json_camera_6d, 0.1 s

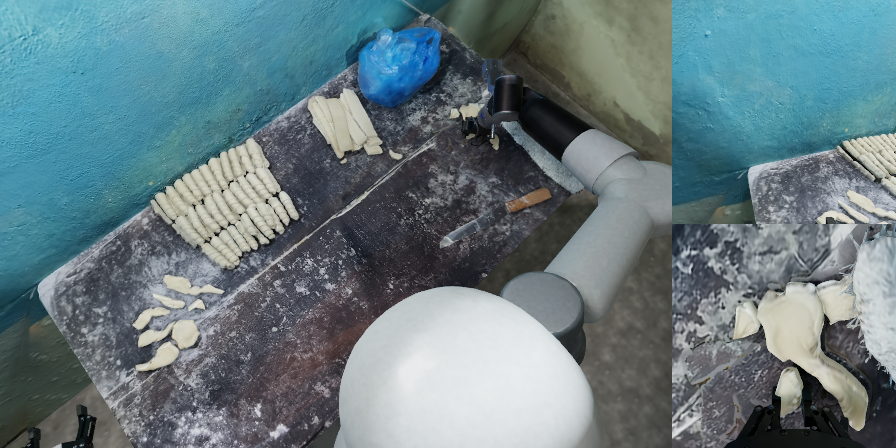R 372 -247 1166, 3 7 100, 99 9 -4, 19. L -453 329 700, -43 -70 58, 89 -42 16, 69. Camera 1021, 0 -37 -93
{"right": {"position": [0.372, -0.247, 1.166], "rotation": [0.097, -0.993, 0.067, 0.995, 0.095, -0.035], "gripper": 0.019}, "left": {"position": [-0.453, 0.329, 0.700], "rotation": [-0.125, -0.585, -0.801, 0.895, -0.415, 0.164], "gripper": 0.069}}

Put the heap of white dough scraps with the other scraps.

{"right": {"position": [0.373, -0.250, 1.145], "rotation": [0.101, -0.993, 0.064, 0.994, 0.098, -0.037], "gripper": 0.016}, "left": {"position": [-0.453, 0.328, 0.700], "rotation": [-0.125, -0.586, -0.801, 0.895, -0.415, 0.164], "gripper": 0.069}}
